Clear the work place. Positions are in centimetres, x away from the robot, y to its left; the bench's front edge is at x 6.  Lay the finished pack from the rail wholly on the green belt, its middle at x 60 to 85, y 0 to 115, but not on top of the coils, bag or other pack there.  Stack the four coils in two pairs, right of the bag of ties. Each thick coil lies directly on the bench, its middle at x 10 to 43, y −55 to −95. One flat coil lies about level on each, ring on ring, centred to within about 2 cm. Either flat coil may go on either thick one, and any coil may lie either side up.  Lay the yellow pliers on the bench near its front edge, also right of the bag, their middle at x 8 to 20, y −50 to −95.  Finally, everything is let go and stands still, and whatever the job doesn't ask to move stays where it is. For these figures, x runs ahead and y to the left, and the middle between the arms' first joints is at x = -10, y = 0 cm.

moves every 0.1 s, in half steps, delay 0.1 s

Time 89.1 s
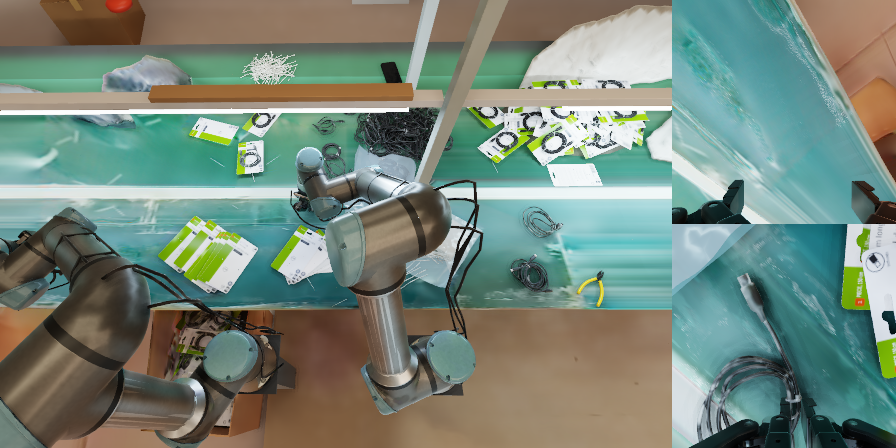C564 R469772402492599509428500430012 L283716333460587529441500419088

R501490498500500500487
R500478498
R500466498
R500456498
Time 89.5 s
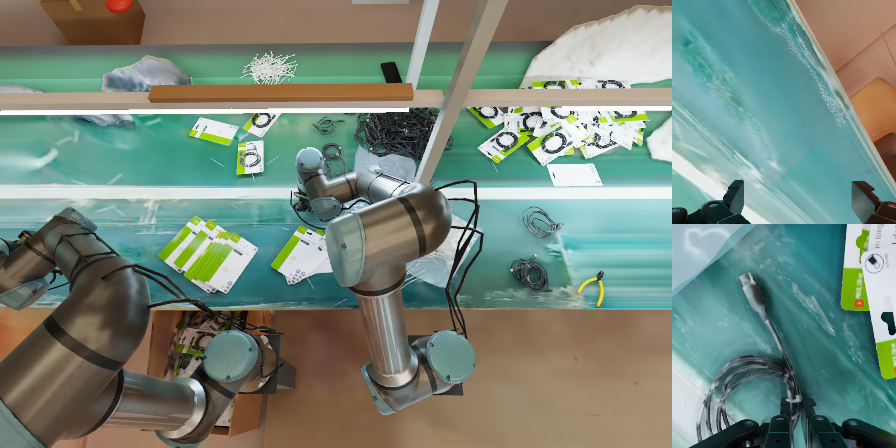C564 R470771401492599509428500430012 L283716333460587529441500419088

R498450500
R500446500
R500446500
R500446502
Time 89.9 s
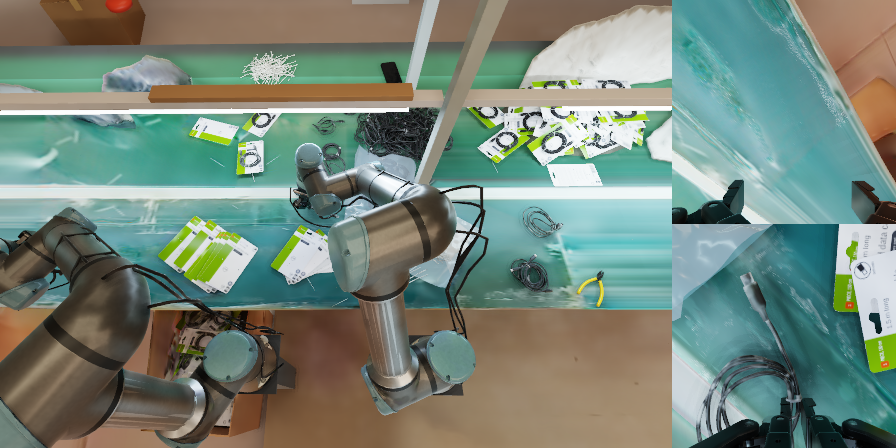C564 R470766401492599509428500430012 L283716333460587529441500419088

R499446502
R499446502
R499446502
R500446500
